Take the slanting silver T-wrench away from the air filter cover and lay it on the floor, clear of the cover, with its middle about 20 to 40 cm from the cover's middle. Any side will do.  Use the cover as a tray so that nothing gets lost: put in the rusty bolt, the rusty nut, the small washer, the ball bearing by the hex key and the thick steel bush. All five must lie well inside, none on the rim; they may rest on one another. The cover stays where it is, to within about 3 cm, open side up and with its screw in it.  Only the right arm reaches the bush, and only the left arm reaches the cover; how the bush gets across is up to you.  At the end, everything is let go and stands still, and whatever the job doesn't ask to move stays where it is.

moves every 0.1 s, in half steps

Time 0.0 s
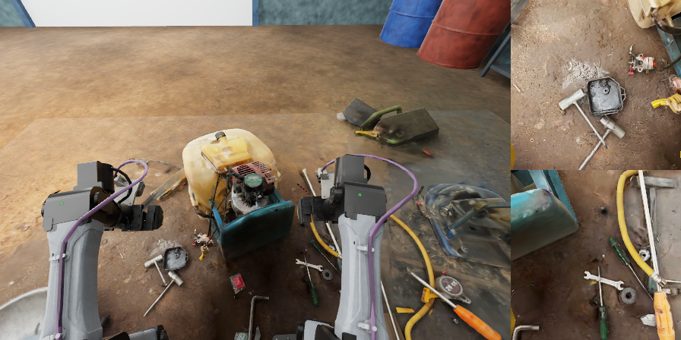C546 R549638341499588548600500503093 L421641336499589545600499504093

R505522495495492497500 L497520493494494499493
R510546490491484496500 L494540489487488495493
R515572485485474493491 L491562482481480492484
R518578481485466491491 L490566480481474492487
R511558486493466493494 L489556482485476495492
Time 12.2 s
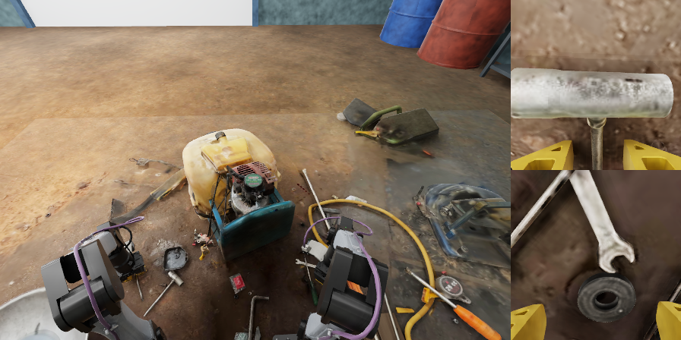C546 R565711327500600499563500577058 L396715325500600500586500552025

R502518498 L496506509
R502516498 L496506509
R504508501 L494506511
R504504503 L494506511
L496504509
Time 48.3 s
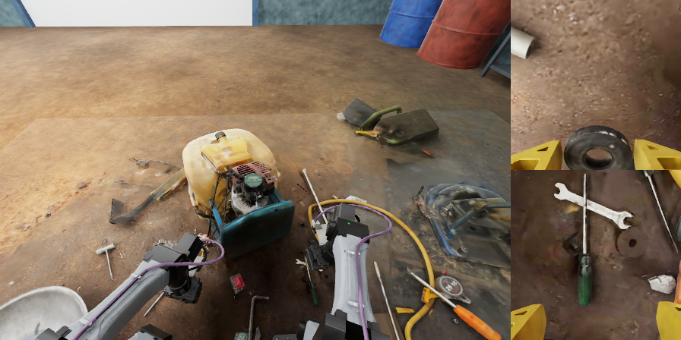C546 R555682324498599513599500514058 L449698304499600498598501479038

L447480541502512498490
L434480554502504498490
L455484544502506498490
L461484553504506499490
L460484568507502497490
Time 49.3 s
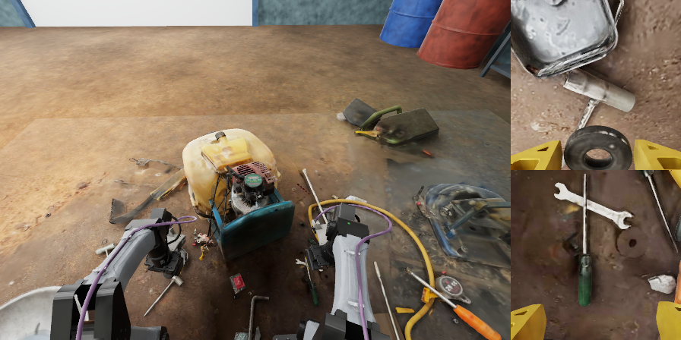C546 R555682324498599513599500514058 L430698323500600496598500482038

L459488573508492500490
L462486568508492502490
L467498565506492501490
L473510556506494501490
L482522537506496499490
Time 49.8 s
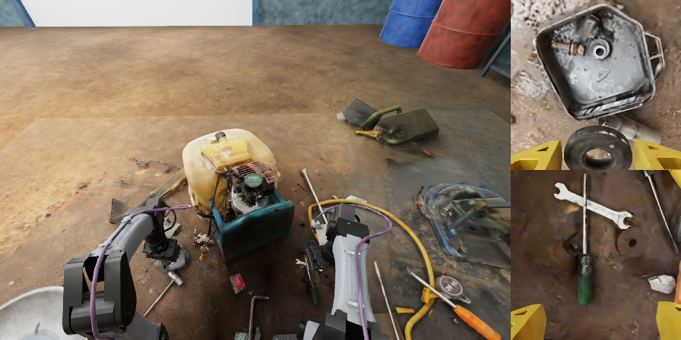C546 R555682324498599513599500514058 L425700333500600496599500486038

L491526527506496499490
L492514521508496500490
L495520513
L498522508
L499526506
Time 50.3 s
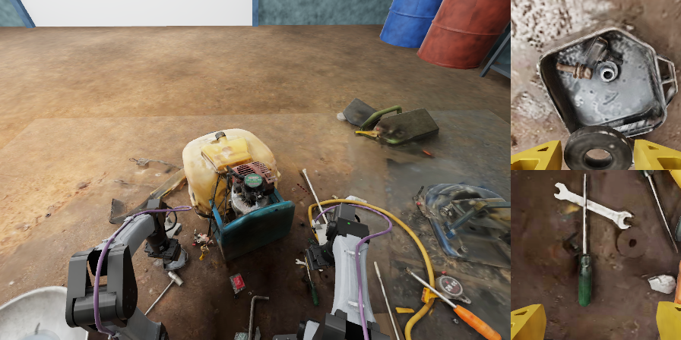C546 R555682324498599513599500514058 L425704336500600499599500486038

L499518504
L499514506
L501514506
L501518504
L504520503
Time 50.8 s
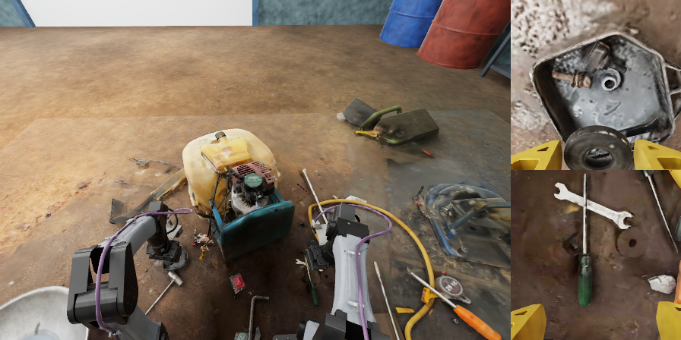C546 R555682324498599513599500514058 L425707336500600500599500486038

L503518505500494500490
L503510505
L503506505
L504502503
hold
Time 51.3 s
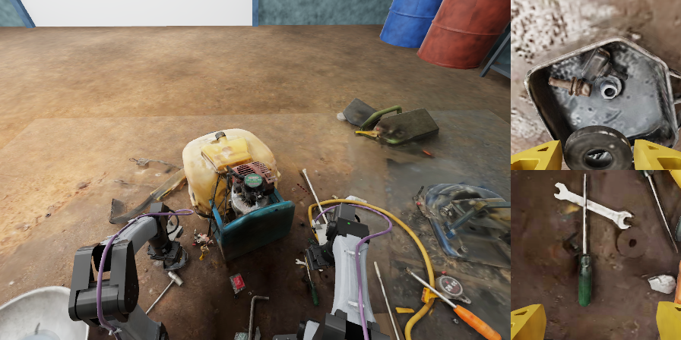C546 R555682324498599513599500514058 L425709336499600500599500487038

hold
hold
L504506503
L504512503
L504516503
L504516503
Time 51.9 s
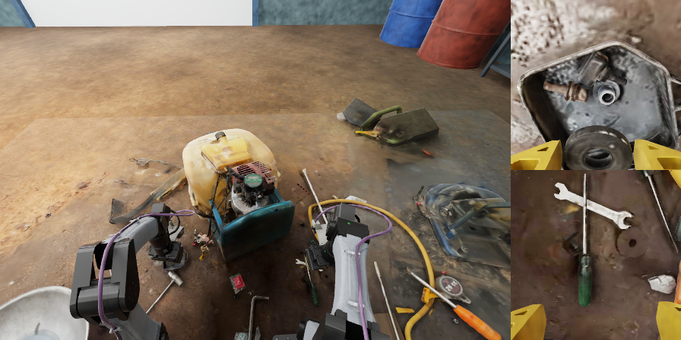C546 R555682324498599513599500514058 L425710337500600499599500488038

L503510505500498500514
L501506504500498500510
L499502504500498500509
hold
hold
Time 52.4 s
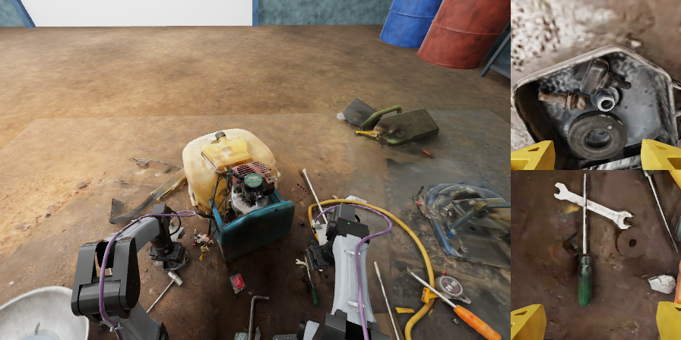C546 R555682324498599513599500514058 L426711337500600499599500488046

hold
L500476498
L502450492
L510414480502502500500
L519382467
L531396445504504501500
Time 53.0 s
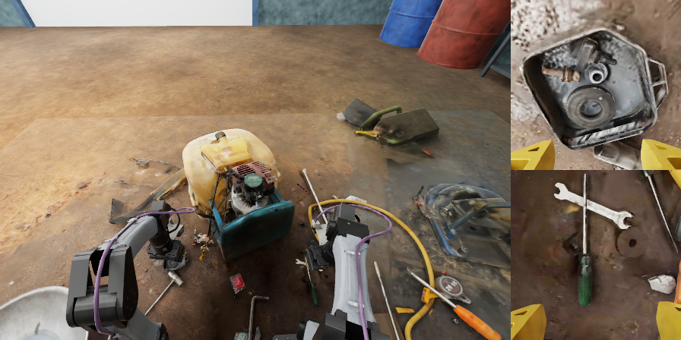C546 R555682324498599513599500514058 L427702335499600501599501487046

L540432422
L546470403494502499500
L535490413490500498500
L534490419492500498493
L535488423496498499493
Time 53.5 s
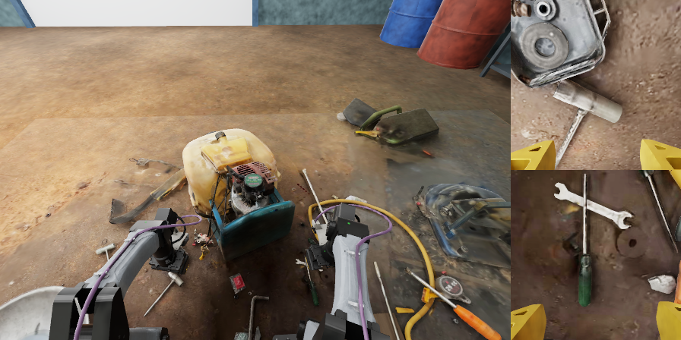C546 R555682324498599513599500514058 L434697324499600500599501484045

L542488410498500500495
L531488425
L531490427498496500495
L534492423496496499495
L542494410
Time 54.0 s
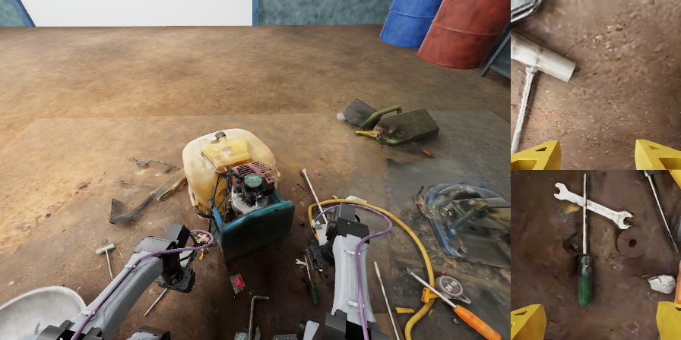C546 R555682324498599513599500514058 L444697309500600501598501480039

L529492424496496501500
L537494434496494501494
L547496438496494501494
L562496435496496501500
L540494451496490501500
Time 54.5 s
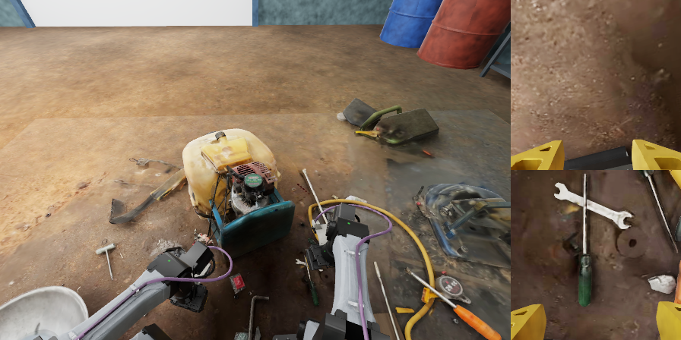C546 R555682324498599513599500514058 L456696298500600501596501473035

L543494478498492502494
L553494502498498502494
L574494517498510500500
L566486527503508495500
L567486542506508491495
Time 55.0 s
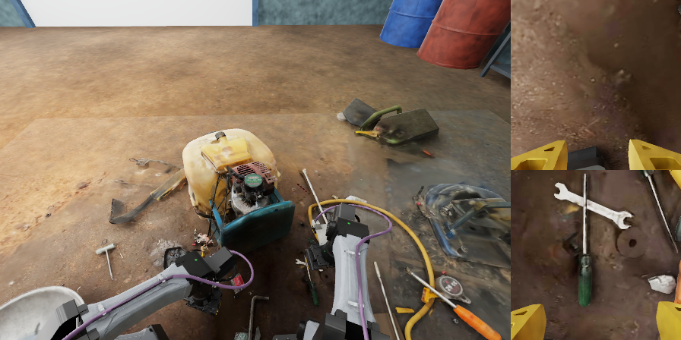C546 R555682324498599513599500514058 L466698297496600497595503470031

L570484550508510491495
L575486556505512493500
L575490556505516493500
L571490553506518491500
L561504543505516493500
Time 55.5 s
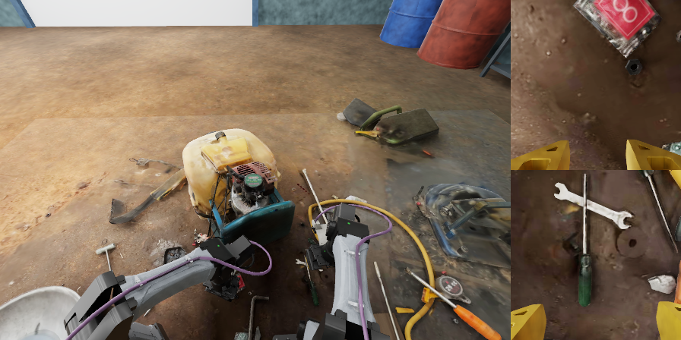C546 R555682324498599513599500514058 L478698307496600498593503464029

L551518532504514493500
L535528517503510495500
L526530511504506493500
L519518508505506493500
L510522502503504495500
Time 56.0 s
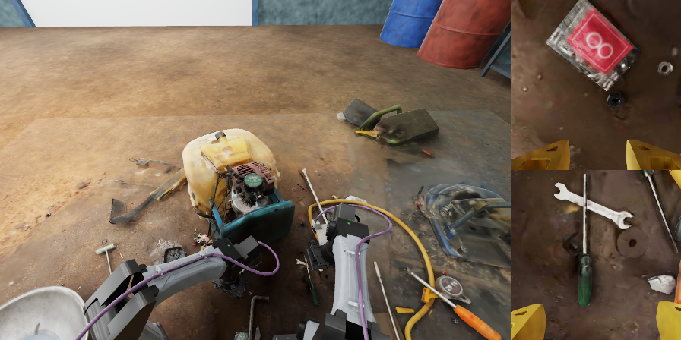C546 R555682324498599513599500514058 L483704309498600499592502461029

L508522500
L507526497
L507518497
L507514497
L507514497
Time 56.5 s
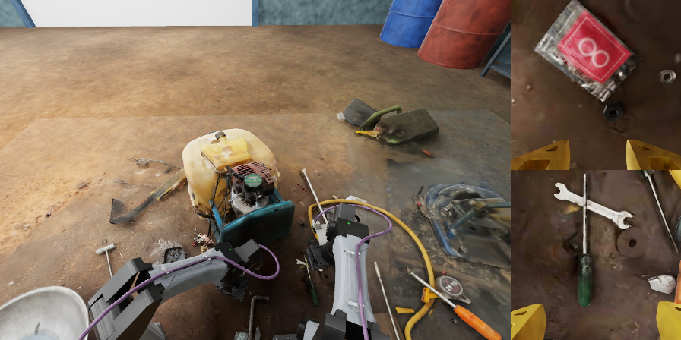C546 R555682324498599513599500514058 L483707309499600500592501460029

L505518497
L505520495
L505516497
L505510497
L504504499
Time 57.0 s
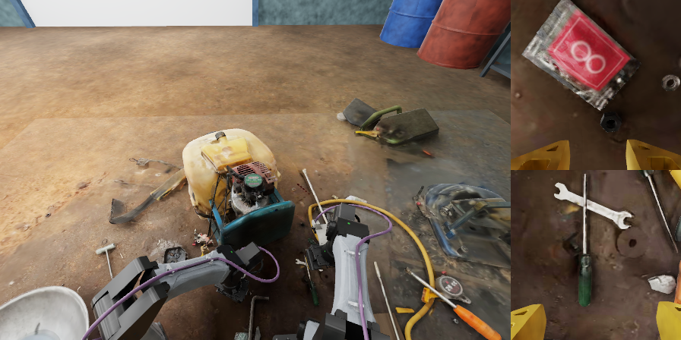C546 R555682324498599513599500514058 L484710309499600500591501460029

hold
hold
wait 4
L502510498500498500500
L507516497
L509518498
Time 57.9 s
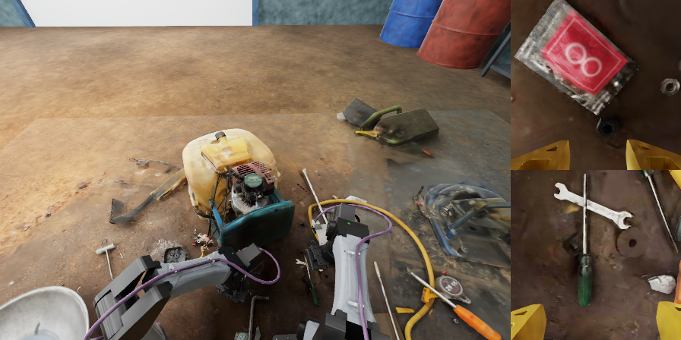C546 R555682324498599513599500514058 L485712308499600500592501460029

L508512502
L505510503
L506512501
L504516499
L504516499
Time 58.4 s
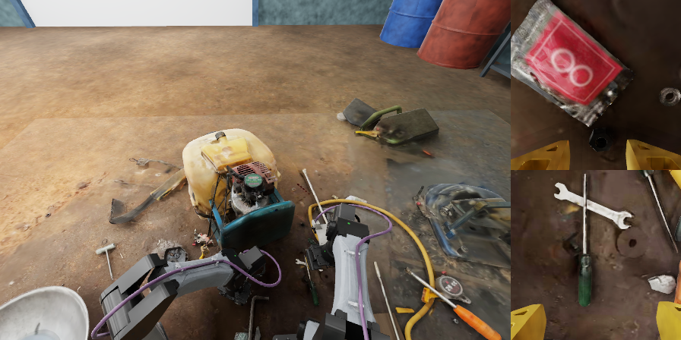C546 R555682324498599513599500514058 L486715308499600500592501460029

L504510501
L504504503
L504500503
hold
hold
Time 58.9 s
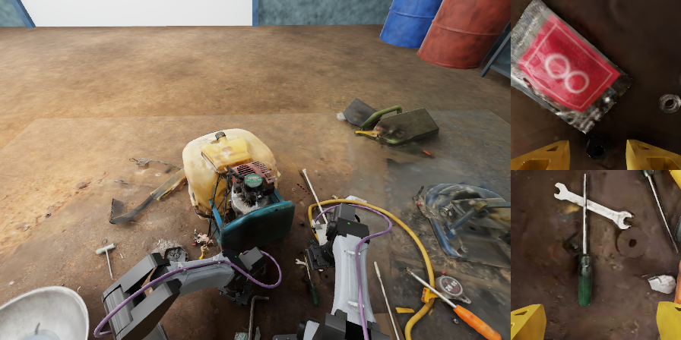C546 R555682324498599513599500514058 L486715308499600501592501460029

hold
L500504500
L500510500
L498508500500498502471
L498506500498498502471
L498504500498500502487
L498504500498500502487
L498504500500500502487
L493478496
L489452494
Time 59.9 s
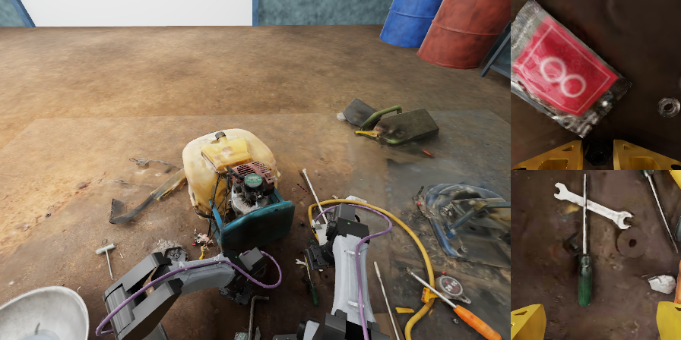C546 R555682324498599513599500514058 L486716308499600500592501461014

L485410491498494502490
L485366493500490500490
L465376489502488498490
L431408476500488500490
L398446459495488507490
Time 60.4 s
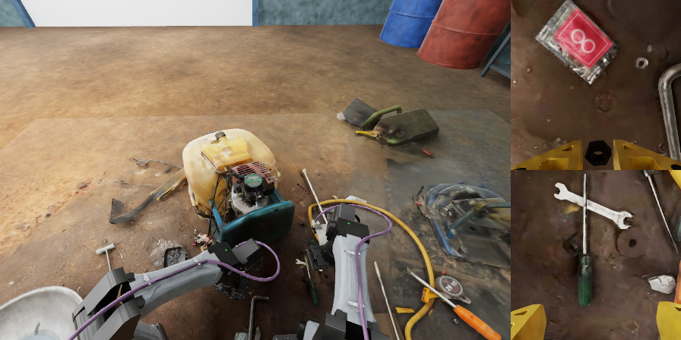C546 R555682324498599513599500514058 L483699307503600503594498465014

L413472466492490509490
L415482467493492507490
L414488469495494505490
L401490464497494504490
L422486470
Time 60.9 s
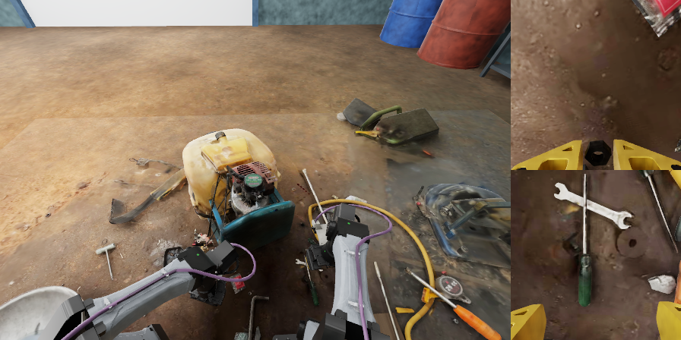C546 R555682324498599513599500514058 L467697302500600501596500473014

L421488478498498502490
L415490485497498504490
L399494486495496503490
L423492485
L430492503498506502490
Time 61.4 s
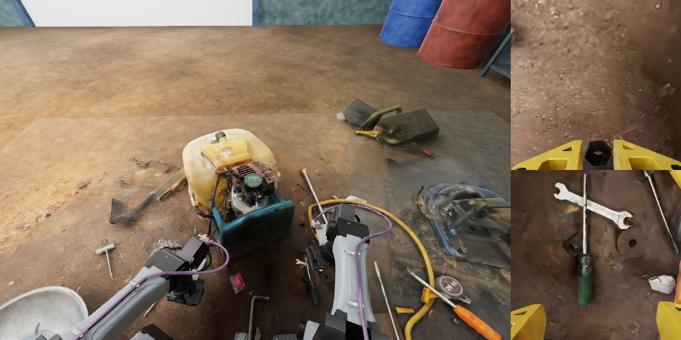C546 R555682324498599513599500514058 L453697302500600501598500482014

L433494521497506504490
L421494537498502502490
L443494530498508502490
L460488549502512500490
L469482573506512499490
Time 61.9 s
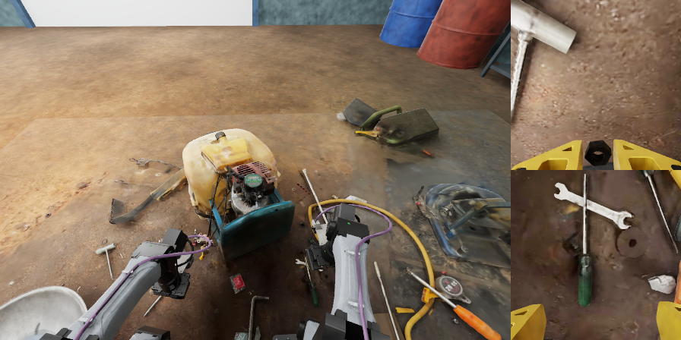C546 R555682324498599513599500514058 L441698307499600495599500485014

L463482595508506500490
L470484580510504500490
L472486580510504500490
L469484584510504500490
L466484589508502500490
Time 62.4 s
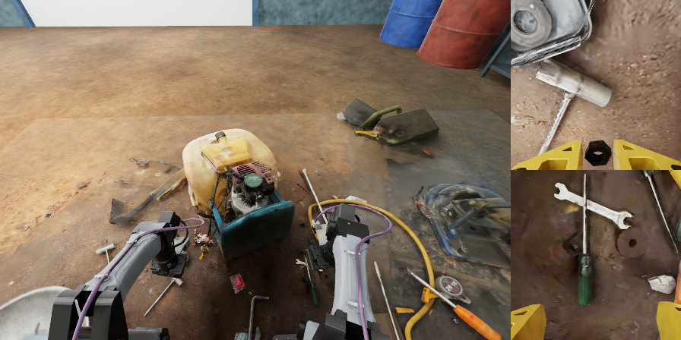C546 R555682324498599513599500514058 L436698321500600495599500486014

L466486589510500500490
L467486585508500500490
L471496576508500502490
L477506567508500502490
L486518542506502501490
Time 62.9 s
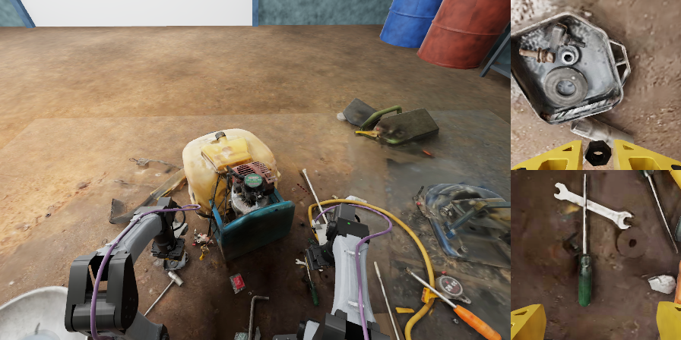C546 R555682324498599513599500514058 L432700334500600496599500488014

L490522531508502502490
L491512523508502502490
L493516515506500501490
L495522507
L495526503
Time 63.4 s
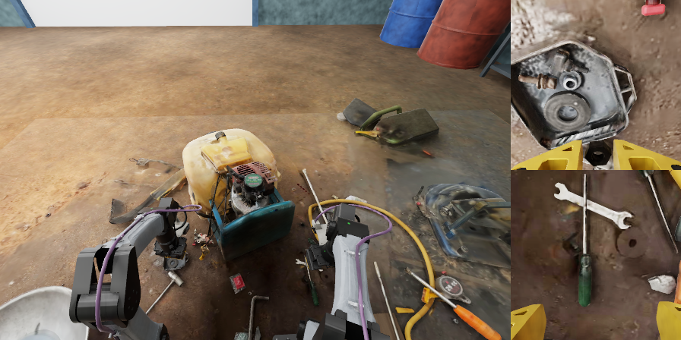C546 R555682324498599513599500514058 L432703337500600499599500488014

L495518503
L495512505
L497512504
L498516502
L500518500
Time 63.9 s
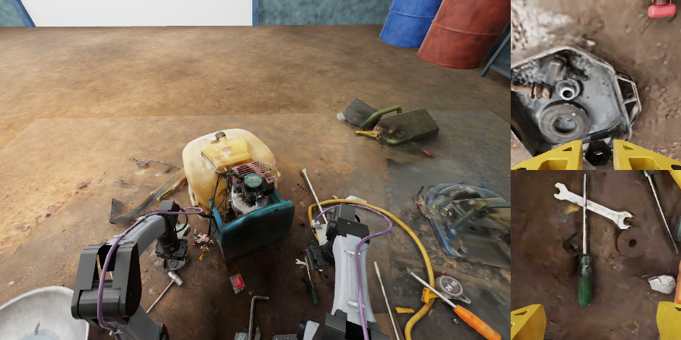C546 R555682324498599513599500514058 L432707337500600499599500488014

L500516502
L499510504
L499504504
hold
hold
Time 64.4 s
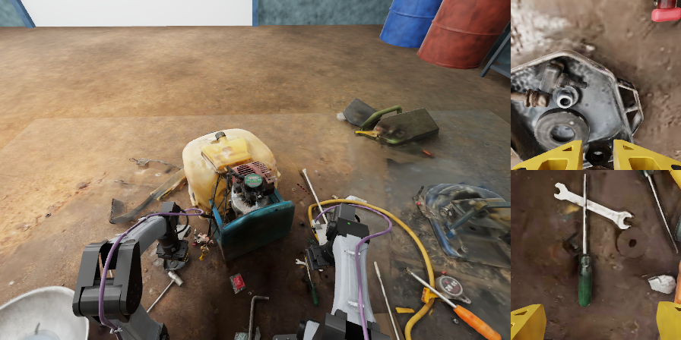C546 R555682324498599513599500514058 L432709337500600499599500488014

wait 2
L500506500
L504512501
L506518499
L506520499
L504512501502498500514
L502506502502498500509
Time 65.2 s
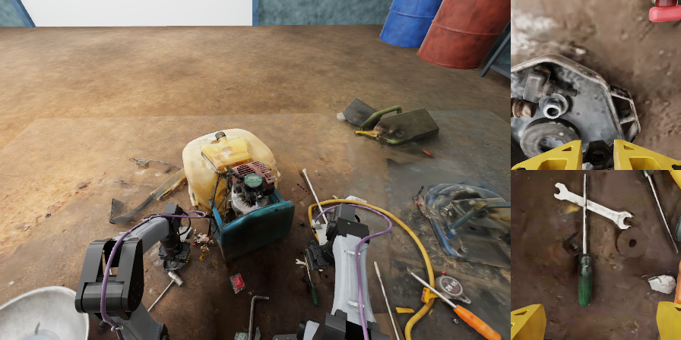C546 R555682324498599513599500514058 L433712337500600499599500488018

L499502504502498500508
hold
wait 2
L499476494
L500452490500502500500
L500414478500516500500
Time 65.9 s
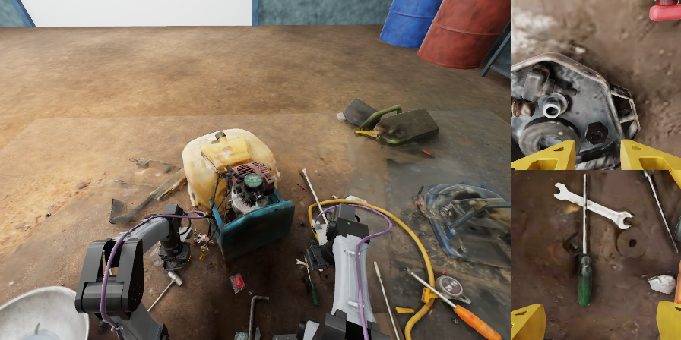C546 R555682324498599513599500514058 L433711336500600498599500488022

L500380469502528500500
L500392447504536499500
L502428419500538500500
L503466393494536501500
L502486409490528500500
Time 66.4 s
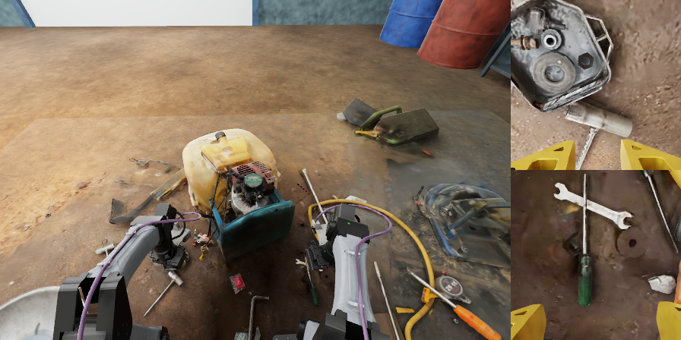C546 R555682324498599513599500514058 L433698326500600501596501473022

L505488413494530501500
L508486416498532500500
L510488400498536500500
L507484424498528500500
L522488429498536502500
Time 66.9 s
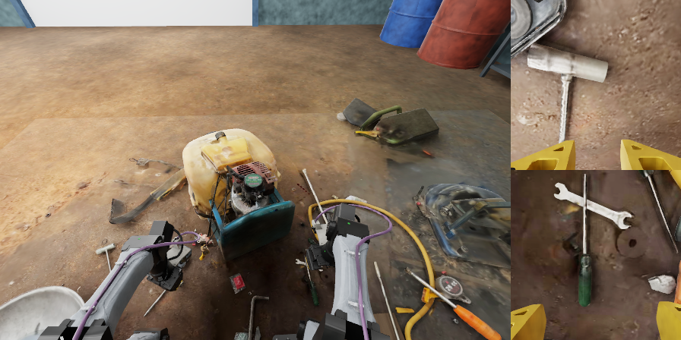C546 R555682324498599513599500514058 L435697313500600501591501459022

L541492429496544501500
L535494436496538501500
L536490452496538501500
L541492465496540501500
L562494476496550501500
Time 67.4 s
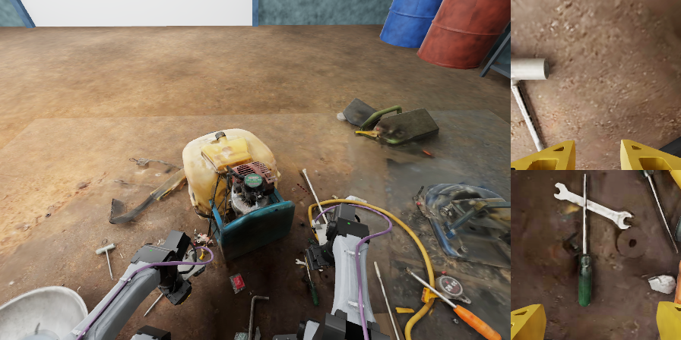C546 R555682324498599513599500514058 L443696305500600501578501437022

L568494485498550502500
L573494500498548502500
L578490515500544500500
L560484526505530497500
L565482531509530494500
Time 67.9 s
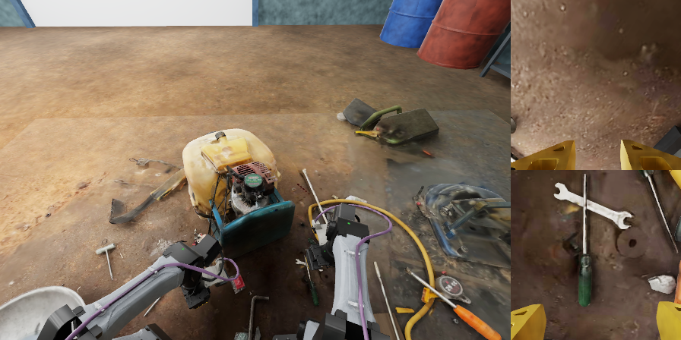C546 R555682324498599513599500514058 L458698303497600496551498414022

L573484533507534493500
L564484527507532495500
L570486530507536493500
L573484531507540493500
L564484527505534495500
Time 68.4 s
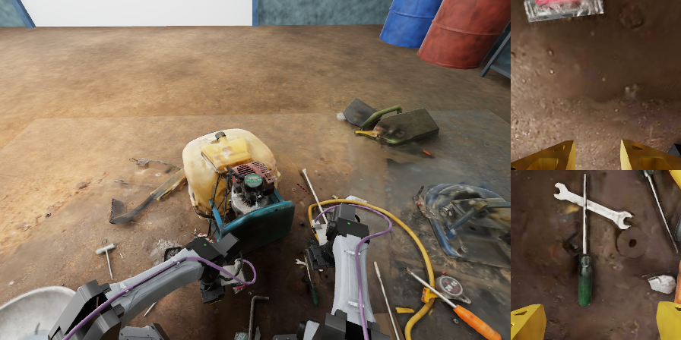C546 R555682324498599513599500514058 L469698306497600497534499406022

L571486530505538495500
L576486529505542495500
L564484525505536495500
L570486526505540493500
L572486526503544495500
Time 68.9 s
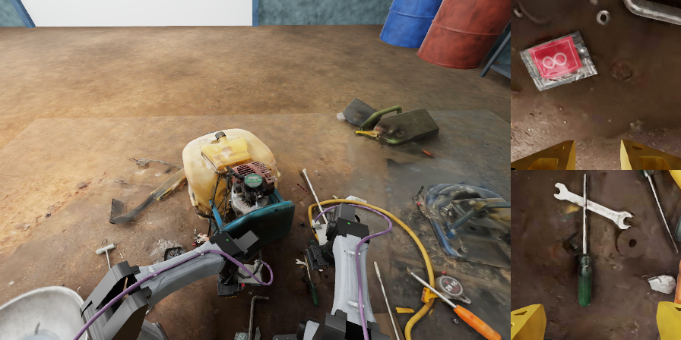C546 R555682324498599513599500514058 L482698310497600498514499401022

L563486523503538495500
L559496520503542496500
L554504515503546496500
L550518514503548496500
L541530510503546495500
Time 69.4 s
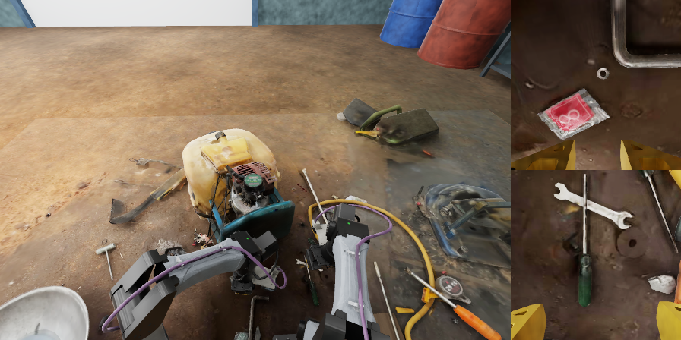C546 R555682324498599513599500514058 L494701313497600498486498401022

L525532507503540495500
L517534505503536495500
L510526502500526498500
L508526500500524498500
L508522500500520498500
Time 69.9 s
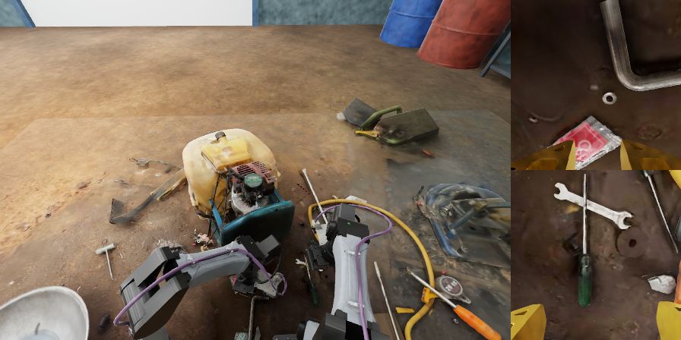C546 R555682324498599513599500514058 L496707313499600499471499404022

L505524497500520498500
L504516499500516498500
L504514499500512498500
L507514497500508498500
L505518495500506500500
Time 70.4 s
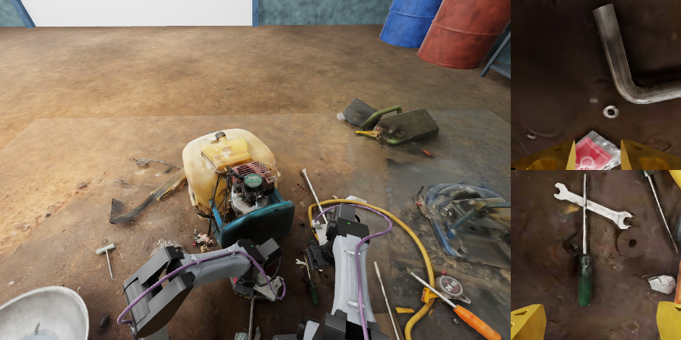C546 R555682324498599513599500514058 L497710313500600500466500406022

L503520495
L503516496
L500510498
L500504498
hold
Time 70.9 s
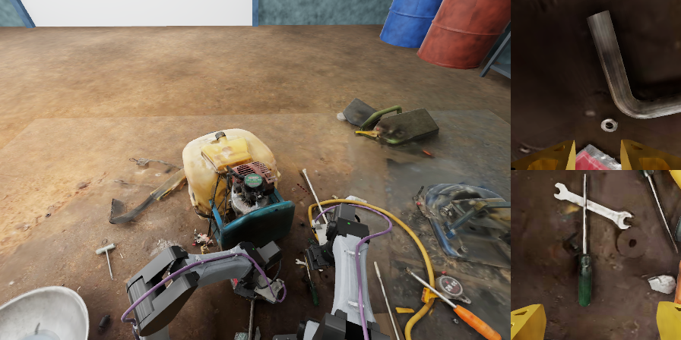C546 R555682324498599513599500514058 L497713312500600500465500406022

hold
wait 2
L499510496
L500516492
L500520490
L501514494
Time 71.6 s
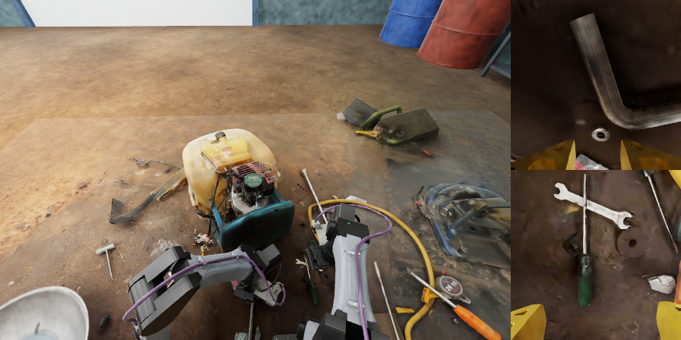C546 R555682324498599513599500514058 L497715311499600499464499407022

L502510498
L504512499
L503516496
L503518496
L502512498500498500477
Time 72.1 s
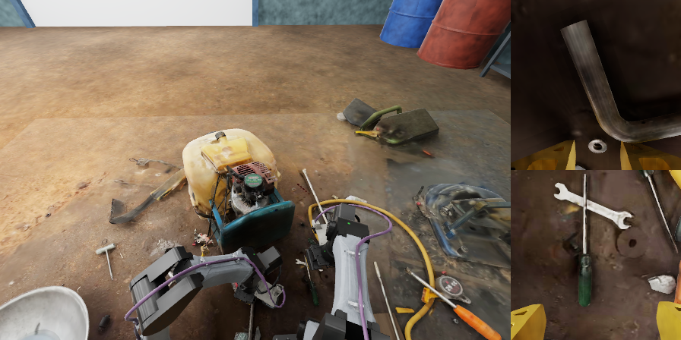C546 R555682324498599513599500514058 L497716310499600500463499407016

L500512498500496500477
L502510500500496500491
L502510500500496500491
L502510502500496498491
L502510500
L502510500
L502510500
L502510500
L502510500
L502510500
L502510502
L502510500
L502510500
L502510500
L502510500
L502510500
L502510500
L498486498
L495460495500494498491
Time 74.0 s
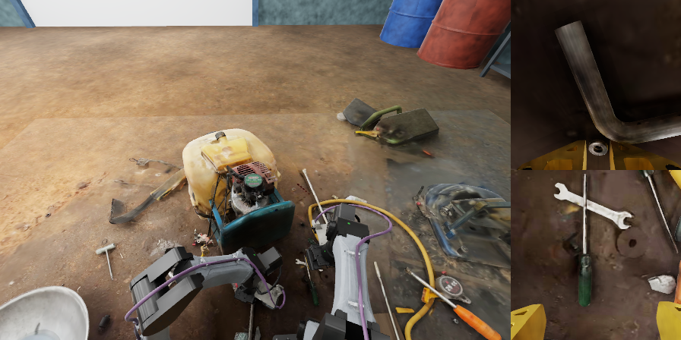C546 R555682324498599513599500514058 L497716310498600499464499407009

L493418496500478498491
L491376496500464498491
L469370500503454496491
L443390499502450498491
L424428491497456504491
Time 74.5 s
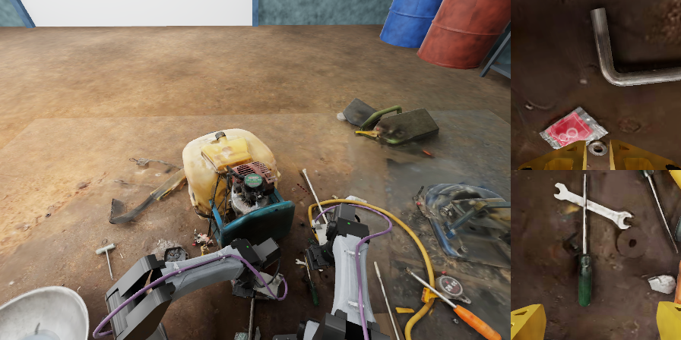C546 R555682324498599513599500514058 L495700310502600502481502402009

L406460492495458505491
L396478490495460505491
L390484489495460503491
L420480494498468502491
L424480495500470500491
